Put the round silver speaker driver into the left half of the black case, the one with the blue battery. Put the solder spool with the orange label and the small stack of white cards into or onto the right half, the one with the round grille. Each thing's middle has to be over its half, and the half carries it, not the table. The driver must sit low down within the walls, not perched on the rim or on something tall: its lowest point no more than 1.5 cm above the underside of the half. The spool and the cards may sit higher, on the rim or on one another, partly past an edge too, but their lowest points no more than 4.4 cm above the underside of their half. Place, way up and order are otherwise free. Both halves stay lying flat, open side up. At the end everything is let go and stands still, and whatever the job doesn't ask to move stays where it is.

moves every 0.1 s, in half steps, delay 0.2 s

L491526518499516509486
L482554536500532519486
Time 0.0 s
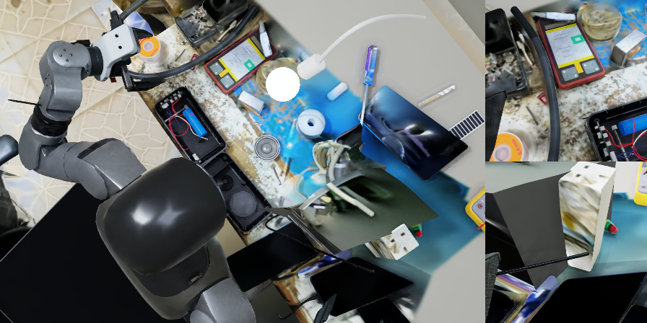C581 R550755231546529584587505451083e489757197 L465755339578557525531500405082e416752297

L471576553500544529492
L470584554501550532500e495450552
L466588556499552531500e507448566
L465588554499552528500
L470578547498546525500
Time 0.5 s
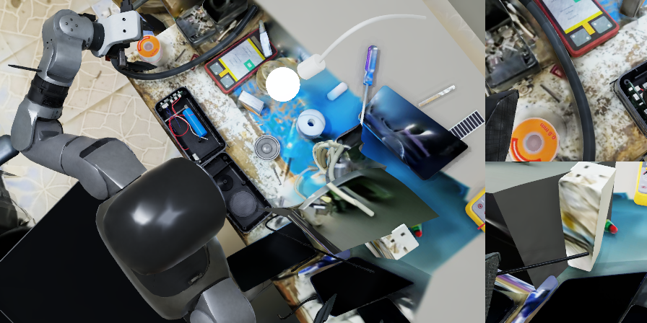C581 R550755231546529584587505451083e489757197 L461768348572570505504502400068e416746303

L464574541499542528500
L470550521499526521500
L473528504499512513500
L486510496498504506500
L496498502
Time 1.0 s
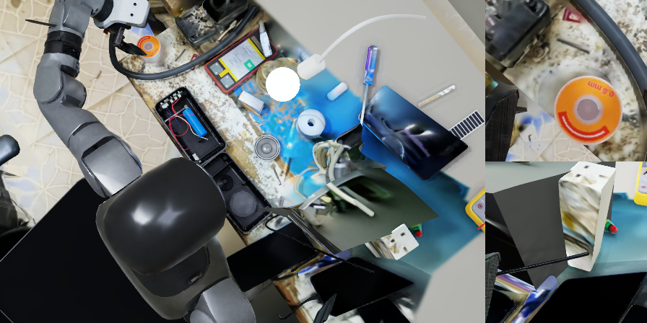C581 R550755231546529584587505451083e489757197 L456782357559579484475499403068e425741319

L500494504
L501492506
L501492506
L501492506
L501490506
L501490506
L501490506
L502490504
L501490506
L504492505
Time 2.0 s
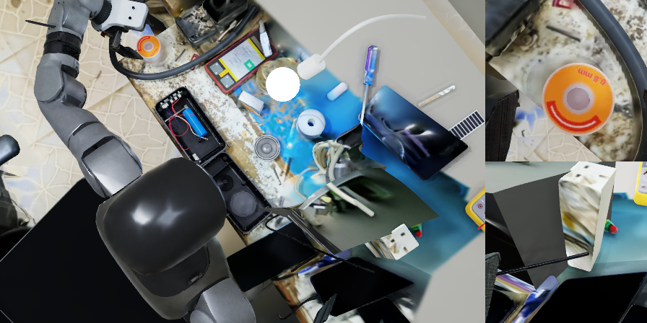C581 R550755231546529584587505451083e489757197 L455784356557580483475497403068e426741319

L504492505
L502494504
L502494504
L502494504
L502492504
L502492504
L504492505
L504492505
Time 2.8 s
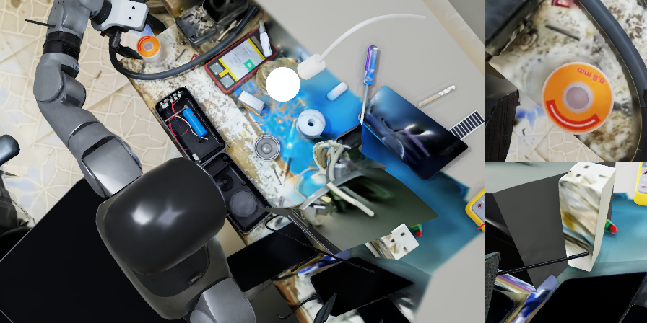C581 R550755231546529584587505451083e489757197 L455784356557581483474497403068e425741319

L503492507
L504492505
L504494505
L502494504
L502494504
L502494504
L505516503
L506538502
L504548500
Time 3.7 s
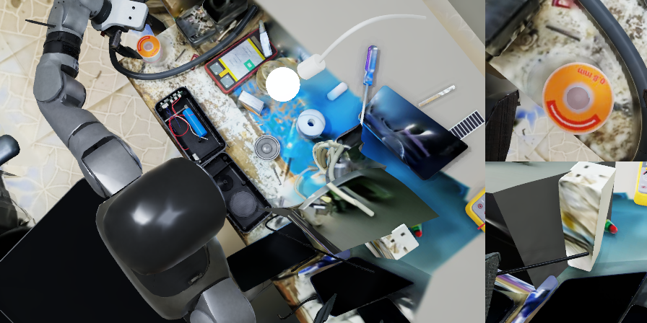C581 R550755231546529584587505451083e489757197 L455784356557580483474497403068e426741319

L499544497
L498532499
L500524500
L501514503e507494507
L500506500e501492506
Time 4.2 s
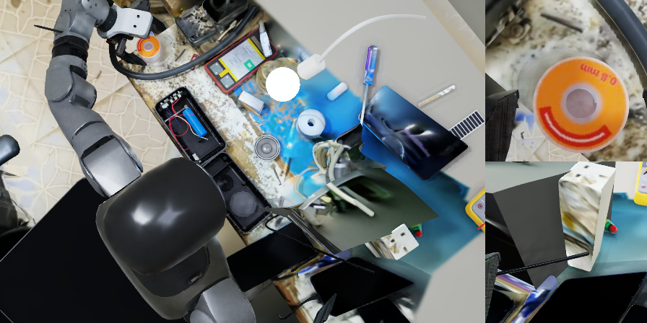C581 R550755231546529584587505451083e489757197 L456792356557580483474498403068e429745319

L502498501501500498460
L505496503502500497460
L504494505503502499460
L504494505503502499460
L504494505503500499460
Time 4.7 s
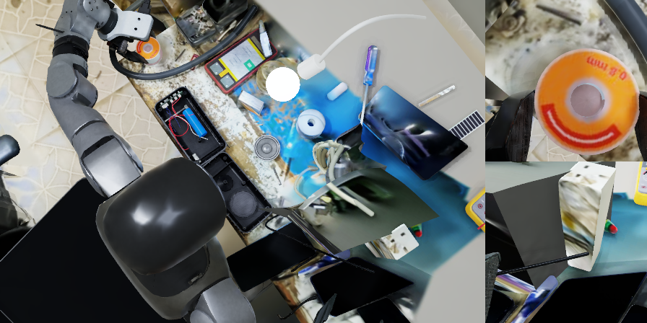C581 R550755231546529584587505451083e489757197 L456794355556581482474497404050e430744320

L504494505501500498460
L502462504
L501432503
L519414486503506495490
L543410471505510492490
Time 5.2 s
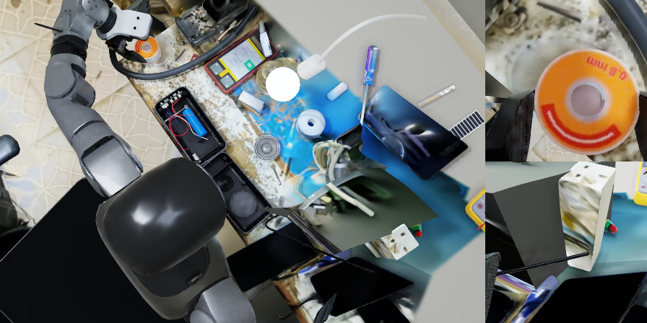C581 R550755231546529584587505451083e489757197 L454792355555582482474496403050e428742319

L562438440504518491490e453438474
L579458422505524489490e465446477
L587476406503528488490
L586482403503528488490
L578484405504526491490
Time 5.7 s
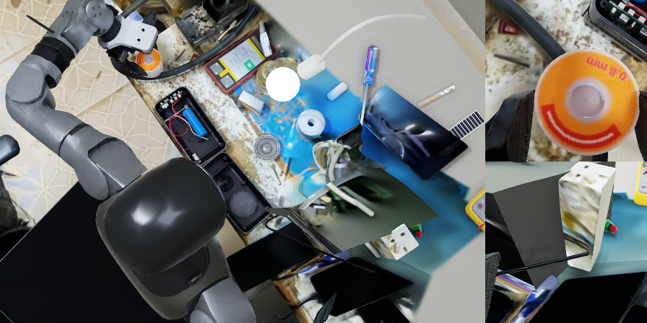C581 R550755231546529584587505451083e489757197 L460782342551583476464495407050e417731314

L573488402504526493490
L570490400503526495490
L568492399502526497490
L563496395499526497490
L561498394498526499490
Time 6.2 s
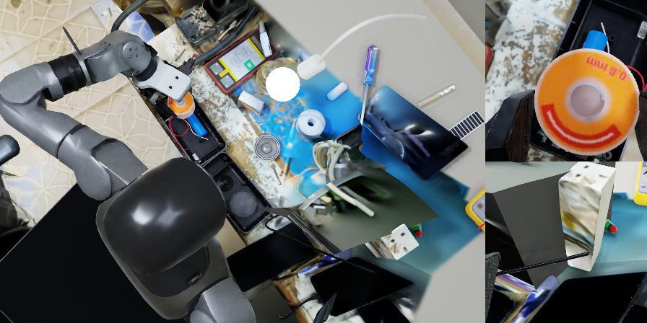C581 R550755231546529584587505451083e489757197 L475780321548581467445499416050e416728314

L556502391496524500490
L550508387493522503490e567540548
L539516380490522508490e582590539
L532522378491524513490
L516526401496522517490
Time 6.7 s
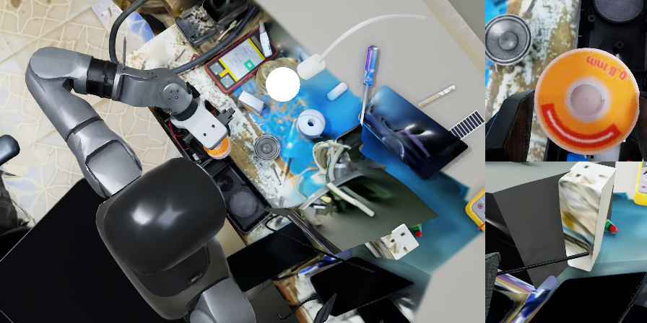C581 R550755231546529584587505451083e489757197 L493777299546579459429505430050e429729323

L513522425502518516490
L503516462502510511490
L498508484503504507490
L496504502
L502498497
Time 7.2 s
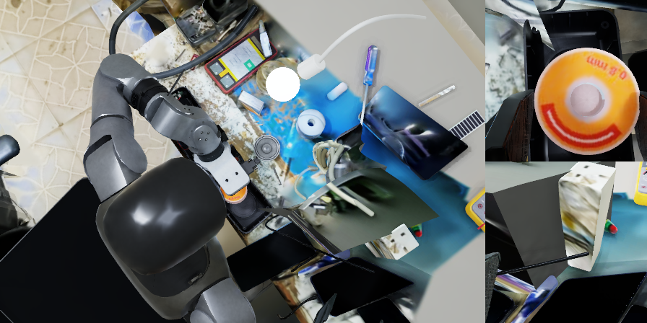C581 R550755231546529584587505451083e489757197 L499780281534580451420498441050e450746326

L505494496
L505494496
L505494496
L505494496
L507494497
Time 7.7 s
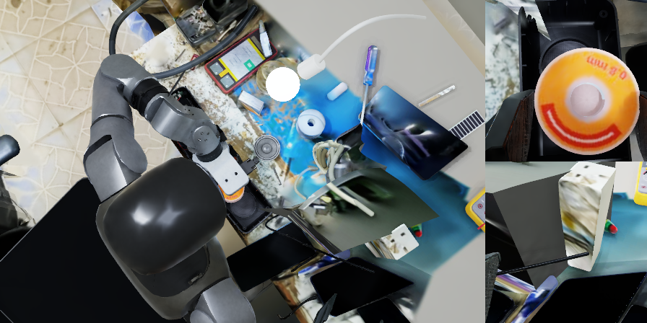C581 R550755231546529584587505451083e489757197 L498780281533582452420497440050e450746326

L507494497
L507494497
L507494497
L507494497
L507494497
L505496496
L504496498
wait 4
L517506478
L532514459
L526538464
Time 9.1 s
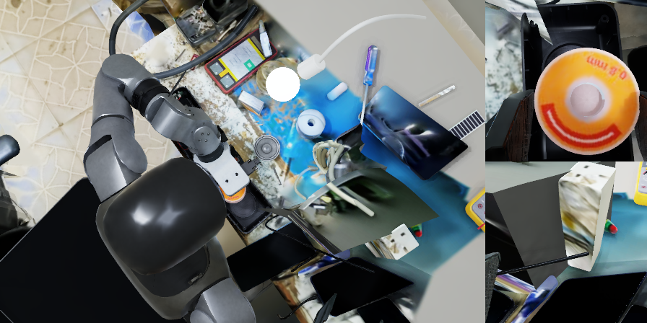C581 R550755231546529584587505451083e489757197 L499780281534581452420499441050e451747326

L508564491506496506490
L504562505504496500490e481492507
L504550500e484492506
L503536499
L504528498
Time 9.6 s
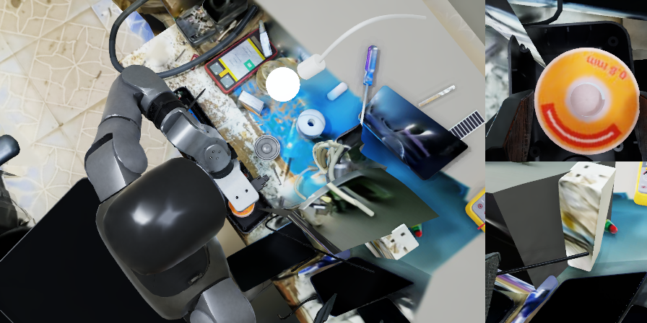C581 R550755231546529584587505451083e489757197 L503788275534581452419498441050e456751323

L502518501
L499510502
L500504500502500501514
L500502500500500500505
hold
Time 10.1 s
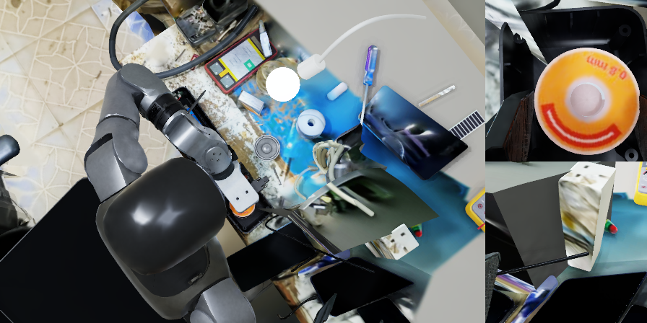C581 R550755231546529584587505451083e489757197 L503792275534581452419499441050e455751324

L496504502
L496504502
L496504502
L498504503
L498504503
L496504502
L498504503
L498504503
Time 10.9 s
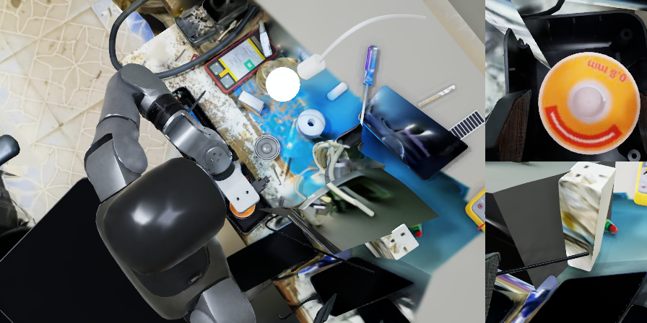C581 R550755231546529584587505451083e489757197 L503792275535580452420499441055e455751324

L498504503
L498504503
L498504503
L498504503
L498504503
L497504501
L497504501
L497504501
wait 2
L499470502
L499440502
L499428528497496498500
L498440558494488494500
L501464587489482491481
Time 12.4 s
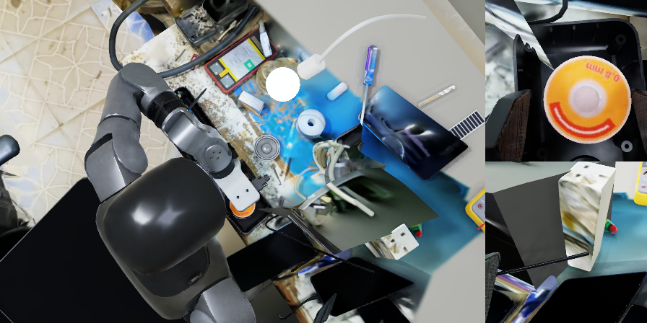C581 R550755231546529584587505451083e489757197 L503787276535581452420500440055e454749324

L508476591484482485481
L517486606489480481490
L521486611491478477500
L519488615491478477500
L515488620491476480500
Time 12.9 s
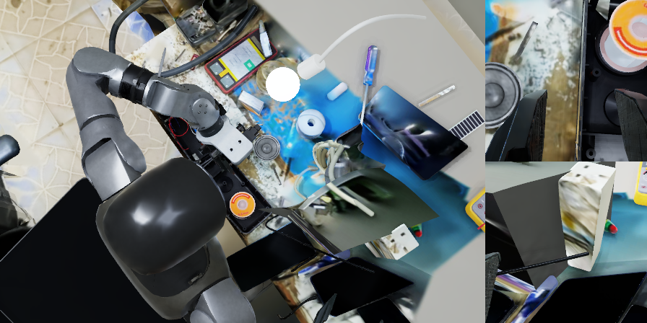C581 R550755231546529584587505451083e489757197 L502783296546575453430497428036e439739327

L515488624493476481500
L512490625493476481500
L508492610492478483500
L506494594494480487500
L504492560498488492500
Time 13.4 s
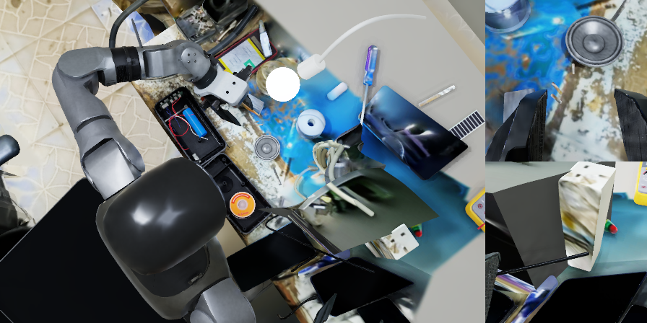C581 R550755231546529584587505451083e489757197 L504783320562565456444498417036e434738325

L503490533502494494500
L502488516
L503488509
L503490509
L503490509
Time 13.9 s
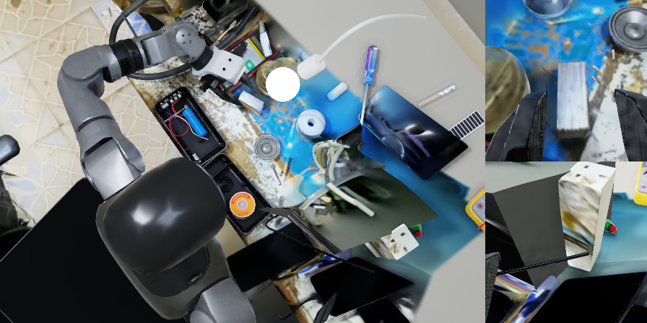C581 R550755231546529584587505451083e489757197 L504783328567562458449498414036e435740325

L503490509
L503490509
L503490509
L503490509
L503490509
L502492508
L501496506
L502496504
L501498503
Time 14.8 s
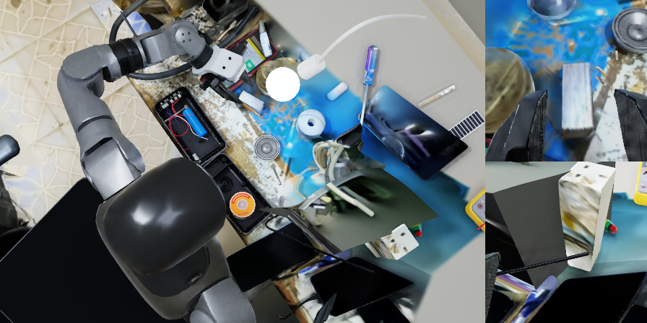C581 R550755231546529584587505451083e489757197 L505783329568561459449499414036e436740325

L501498503
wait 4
L509520497
L515542491
L518552488
L512550489
L510538492
L506530494
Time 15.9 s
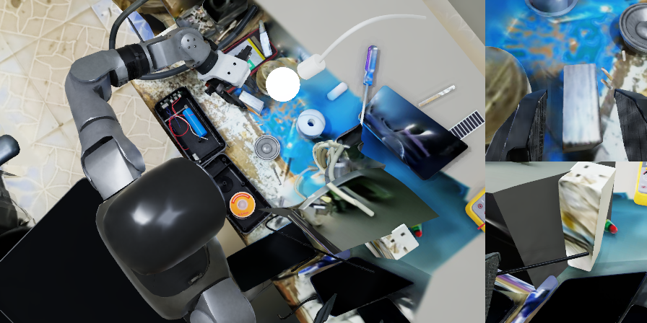C581 R550755231546529584587505451083e489757197 L507788327568560459449499414036e438744324

L503518495
L500510496
L502504494499500502464
L502502494499500502464
L502502494499502502479
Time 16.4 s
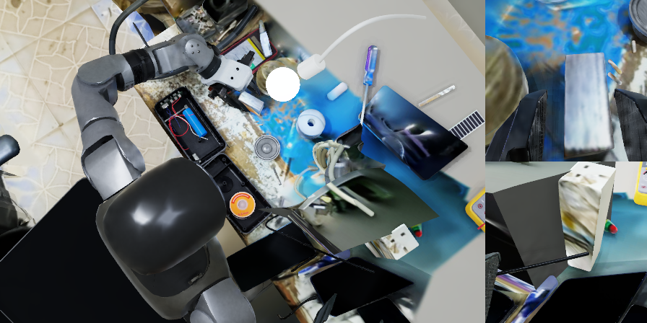C581 R550755231546529584587505451083e489757197 L508792327568561459449499414029e440747324

L502504494499502502479
L500504496500502500479
L495474497
L492444497
L489424481496504500490
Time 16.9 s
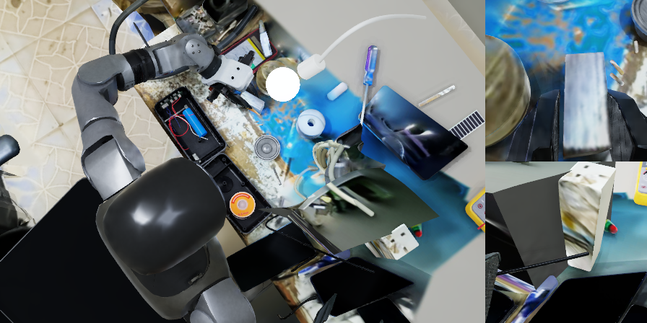C581 R550755231546529584587505451083e489757197 L508792328568562460450499414022e439746324

L489422462494508498490
L484450425494516498490
L485474398497522498490
L485492380497528498490e475502486
L482494381497528498490e482510488
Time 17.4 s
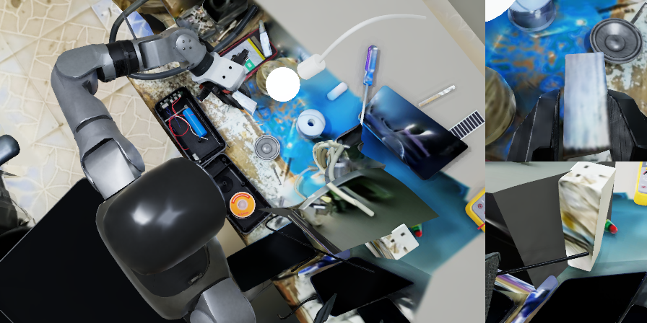C581 R550755231546529584587505451083e489757197 L504780321564563456444499417022e433737325

L481498385501528498490
L480500387501528498490
L480504399500524500490
L478508409499520502490
L485506443499512502490
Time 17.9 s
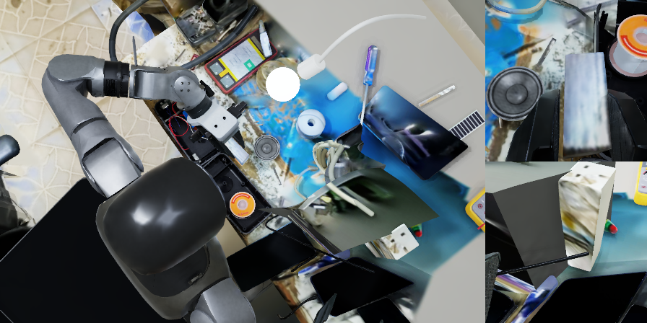C581 R550755231546529584587505451083e489757197 L500778297556561443429500430022e430738323

L489504469499506502490
L494502487
L495502490
L495504490
L494504491
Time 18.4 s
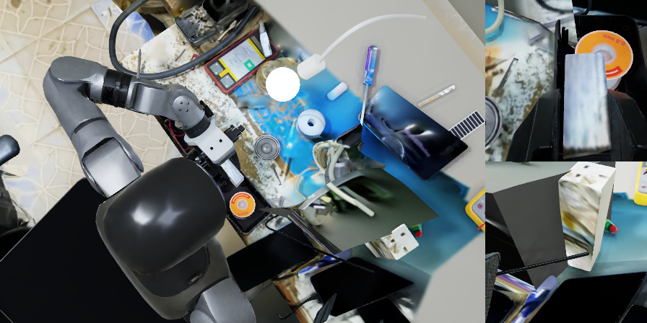C581 R550755231546529584587505451083e489757197 L498778289552561440425500434022e430739323

L494504491
L495504490
L497504491
L495504492
L497502491
L497502491
L497502491
L495502490
L497502491
L497502491
L497502491
L497502491
L497502491
L497502491
L495502490
L495502492
L496502495
L498502496
L498502496
